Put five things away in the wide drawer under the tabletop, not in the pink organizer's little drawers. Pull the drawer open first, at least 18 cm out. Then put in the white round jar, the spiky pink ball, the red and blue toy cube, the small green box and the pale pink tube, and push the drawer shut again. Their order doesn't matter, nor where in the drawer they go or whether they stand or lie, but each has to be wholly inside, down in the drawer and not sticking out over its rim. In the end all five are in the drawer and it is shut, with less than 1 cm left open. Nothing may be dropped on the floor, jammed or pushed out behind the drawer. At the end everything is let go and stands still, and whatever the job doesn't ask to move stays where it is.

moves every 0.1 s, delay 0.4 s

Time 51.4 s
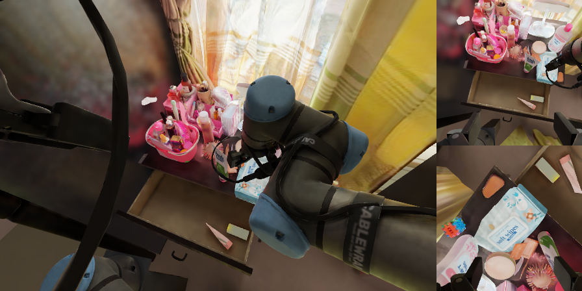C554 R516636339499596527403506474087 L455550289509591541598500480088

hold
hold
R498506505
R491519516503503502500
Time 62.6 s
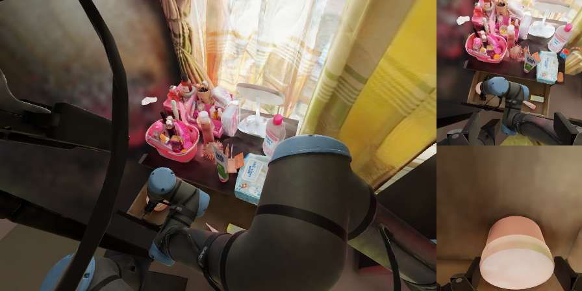C554 R414697326460590516463500407087 L455550289509591541598500480088

hold
R501496501
R500491501
R500487500
R499485500
R500484500
R500485500
R500485500501500501481
R500485500501500500481
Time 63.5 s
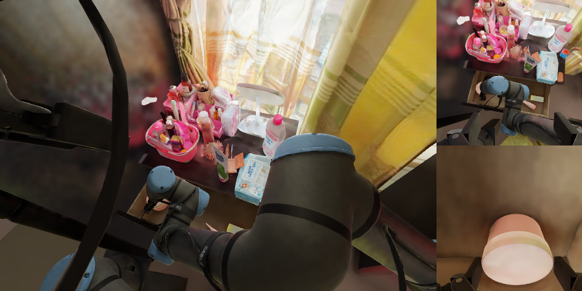C554 R414694327460590516463500407087 L455550289509591541598500480088

R500489500501500500481
R499494499500500500495
R498497499
R498497499
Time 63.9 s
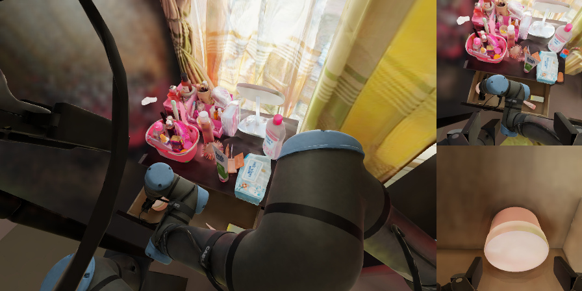C554 R415689327460590516462500407070 L455550289509591541598500480088

R499497499
R499497499
R499498499
hold
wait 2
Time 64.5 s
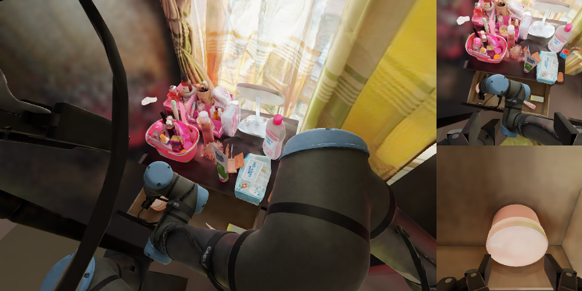C554 R414689327460590516462500407068 L455550289509591541598500480088

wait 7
R503489500500499499500
R512463500500499497500
R526433500500498495500
R538415499499498494500
R541420497499498494500
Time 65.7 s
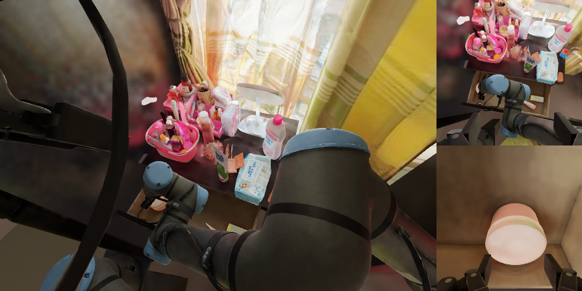C554 R415686326460590516463500407068 L455550289509591541598500480088

R531443496499498496500
R516474499
R505494501
R501502501
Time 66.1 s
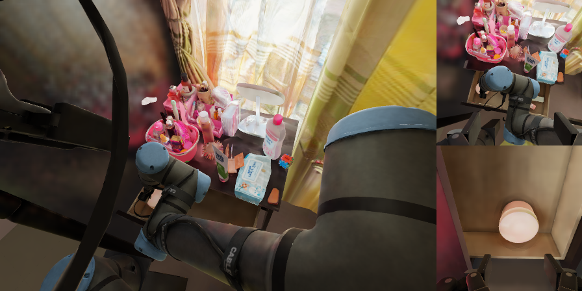C554 R425661325466593514465502406068 L455550289509591541598500480088

R501502501
hold
hold
hold
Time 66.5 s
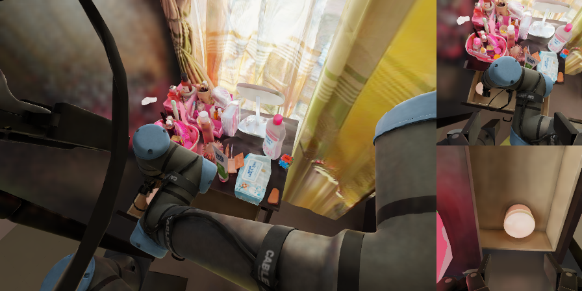C554 R429654325467593514466502406067 L455550289509591541598500480088

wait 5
R512492514
R543472548500499497500
R585445584499498495500
R566454565499498497500
R580449563499498498500
R585450556498498498500
R575455548
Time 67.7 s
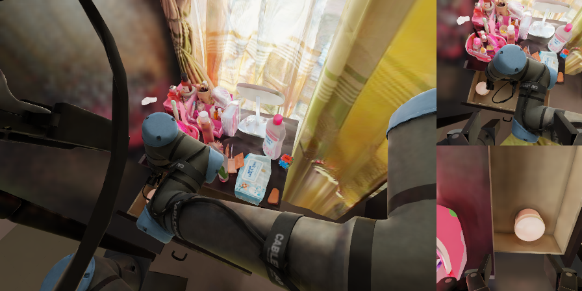C554 R448644344471595512468503405067 L455550289509591541598500480088

R543472523
R515489507
R512491506
R499496500
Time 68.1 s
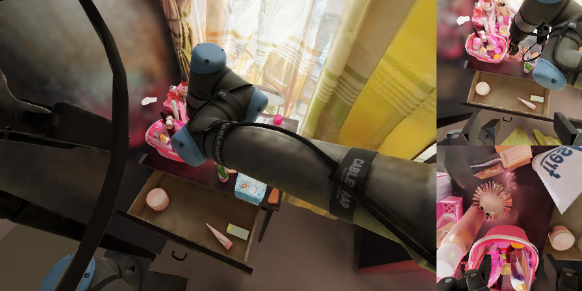C554 R474629361473596510470501405067 L455550289509591541598500480088

R499497500
R499498500
R499498500
R499498500
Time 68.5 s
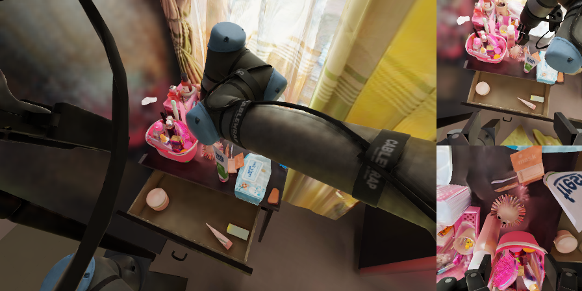C554 R478627363473596510470501405067 L455550289509591541598500480088

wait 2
R502512503499499499500
R507536510498498498500
R509547513498498497500
R508533509
R503512503
R502503501
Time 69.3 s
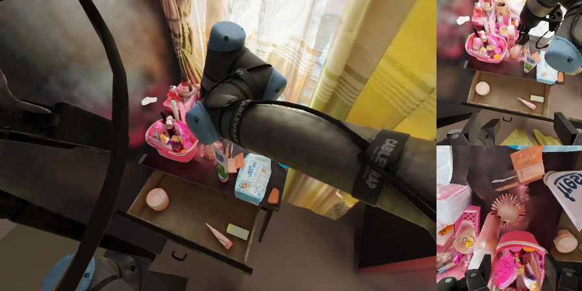C554 R478630364474596509471501404067 L455550289509591541598500480088

R501503501
R501502501
R501502501
R501502501
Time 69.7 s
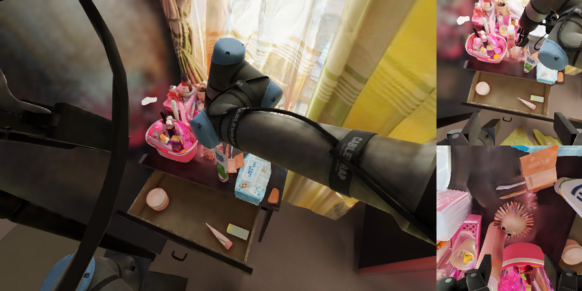C554 R480638366475597507472500404067 L455550289509591541598500480088

R501502501
R501502501
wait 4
R500505500498502502500
R499510500497505503500
R499515499497504503500
R499516499
R499517499
R499517499
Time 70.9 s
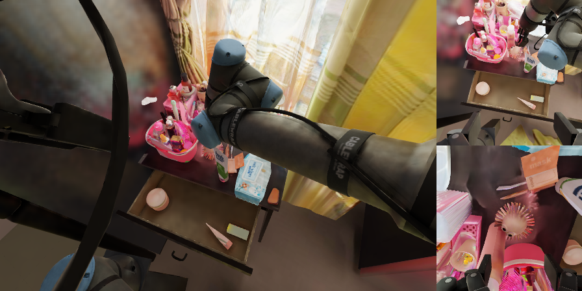C554 R480641367473596506468498405067 L455550289509591541598500480088

R499517499
R499517499
R499517499
R499517498
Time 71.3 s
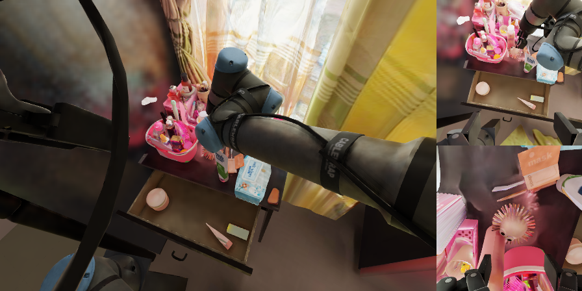C554 R479646367473596506468497405067 L455550289509591541598500480088

R499517498
R499517498
R498517499
R498517499
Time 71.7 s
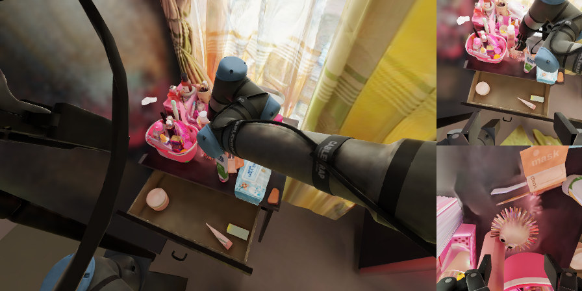C554 R479652367473596506468497405067 L455550289509591541598500480088

R498517498
R499517498
R499517498
R499517499
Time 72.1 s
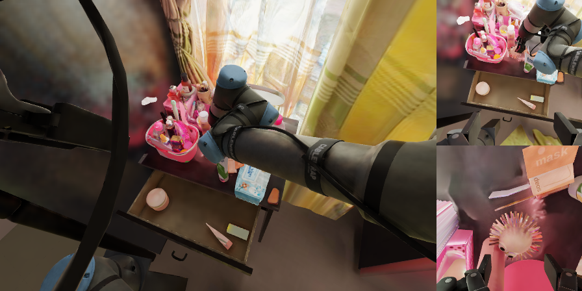C554 R479657367473596506468497405067 L455550289509591541598500480088

R499517498
R498517498
R499511498
R499510498
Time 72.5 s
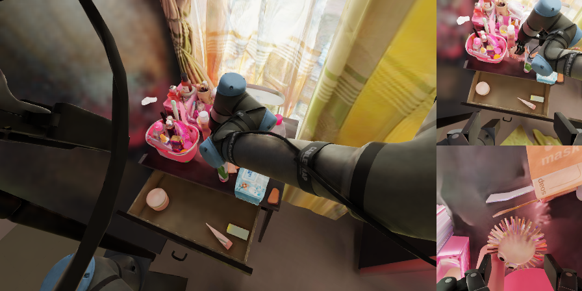C554 R479663367473596506468497405067 L455550289509591541598500480088

R499511499
R499511499
R499509499
R499506498
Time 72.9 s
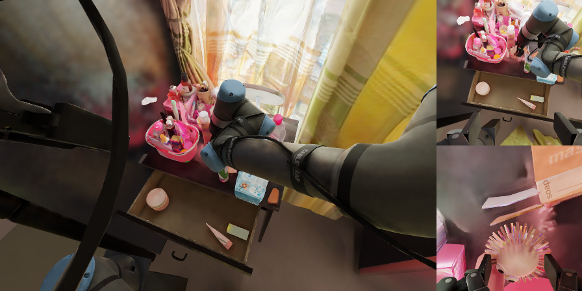C554 R478667367473596506468497405067 L455550289509591541598500480088

R499505498500500500460
R499502498500500500460
R500501498499500500460
R500501498499500499460
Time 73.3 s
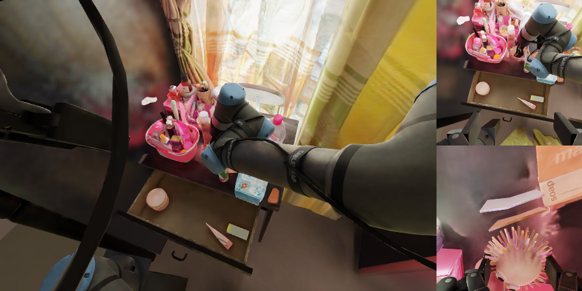C554 R478671367473596506468497405067 L455550289509591541598500480088

R500501498499500500461
R500501499500500500461
R499501499500500500461
hold
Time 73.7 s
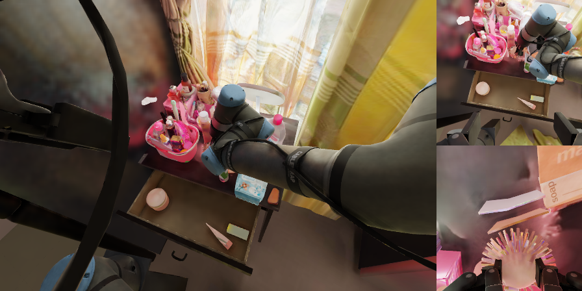C554 R478671367473596506468496405038 L455550289509591541598500480088

hold
hold
hold
R500495497
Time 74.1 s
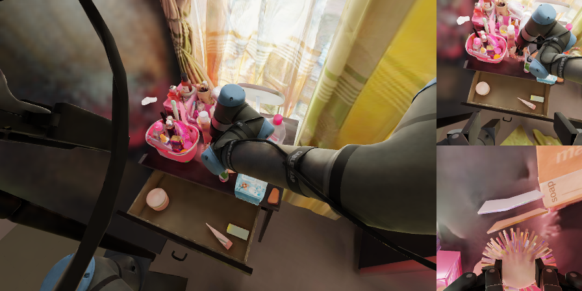C554 R478671367473596506468497405038 L455550289509591541598500480088

R501489495
R502484494
R502482495
R502483496
R502483495
R501488497
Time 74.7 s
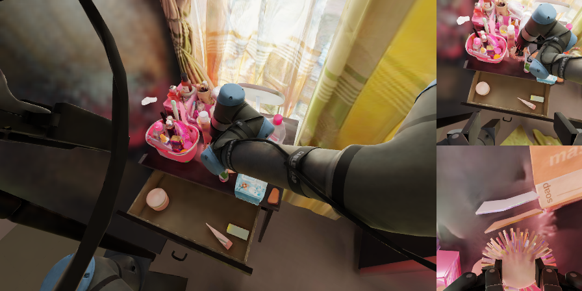C554 R479669366473596505468496405038 L455550289509591541598500480088

R500493498
R500497500
R500497500
R500497500
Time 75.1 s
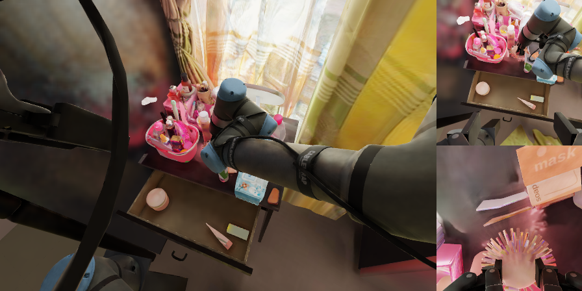C554 R479664364473596505468496405038 L455550289509591541598500480088

R500498500
hold
hold
hold
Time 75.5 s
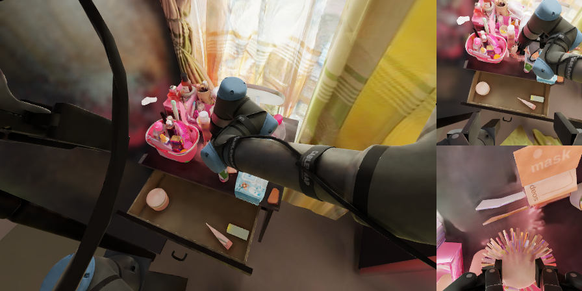C554 R479663364473596505468496405038 L455550289509591541598500480088

R503484503500497500490
R510448507501489500490
R519415509501483500490
R520419506501484500490
R512456502501491500490
R504488501
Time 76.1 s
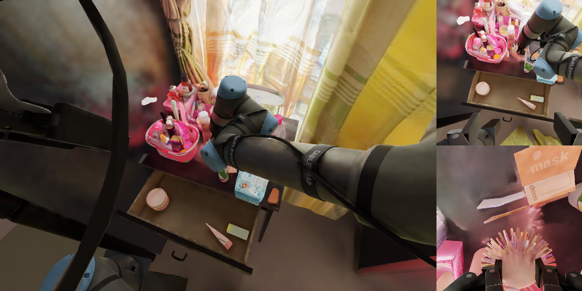C554 R480657365473596504472496404038 L455550289509591541598500480088

hold
hold
hold
R488499495501501501490
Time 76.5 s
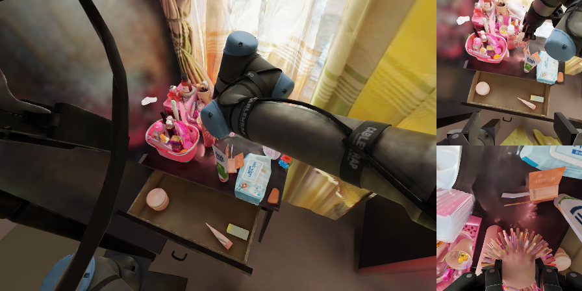C554 R485636366473596502487498401038 L455550289509591541598500480088

R456496479504501504490
R419491456508501509490
R399485437510501513490
R406483433508502514490
R435486448505501510490
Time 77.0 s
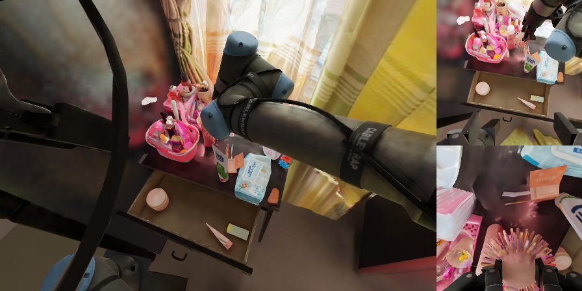C554 R476636362469595505486501401038 L455550289509591541598500480088

R470493474502501505490
R492498492
hold
hold
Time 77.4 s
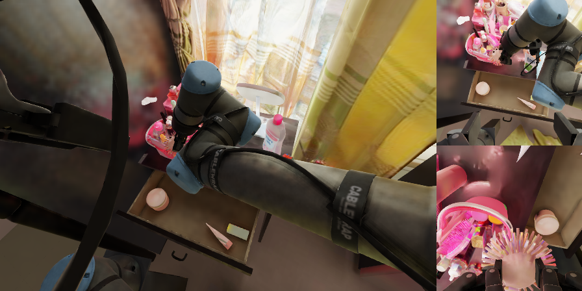C554 R446631342456589514483508402038 L455550289509591541598500480088

hold
hold
hold
R494520492499497498490
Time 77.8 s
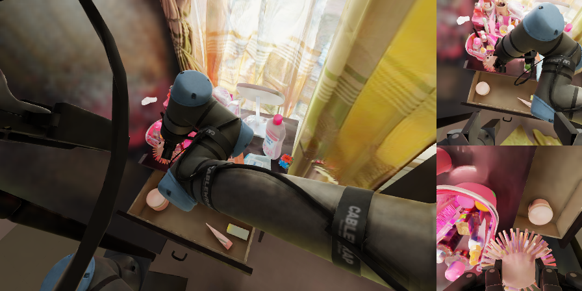C554 R445630341456588515483508402038 L455550289509591541598500480088

R482571472497491494490
R473633445495483489490
R481606455496487491490
R490614446496485490490
R498612442496485490490
R500597449497487491490
R504554471498493495490
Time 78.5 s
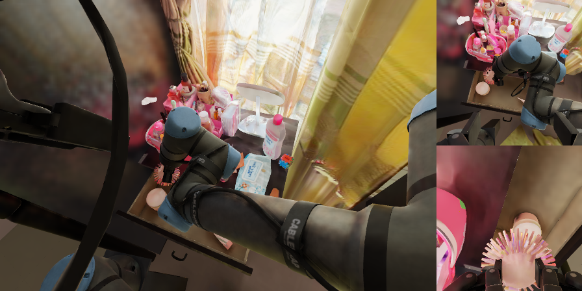C554 R438665326463593505499504400038 L455550289509591541598500480088

R503520490499497498490
R502516492
R500502499
hold
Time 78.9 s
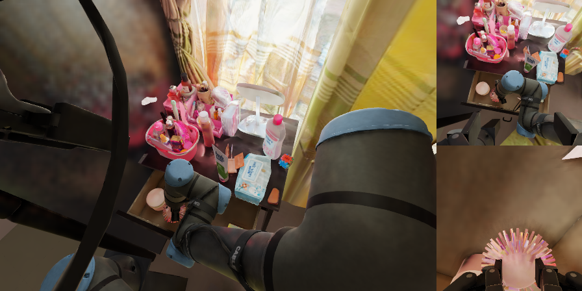C554 R438695310472596497513500401038 L455550289509591541598500480088

hold
hold
hold
hold
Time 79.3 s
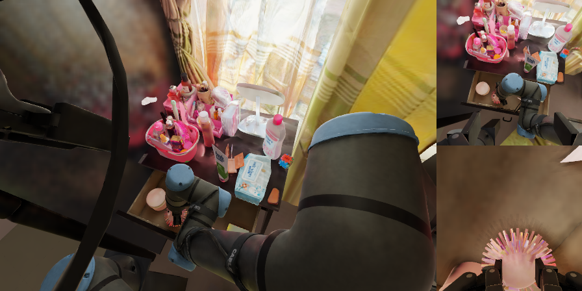C554 R438697309473596496514500401038 L455550289509591541598500480088

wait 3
R500504500
R500507500
R500510500
R500509500
R500508500
R500506500
R500503501500500500518
R500501501500500500517
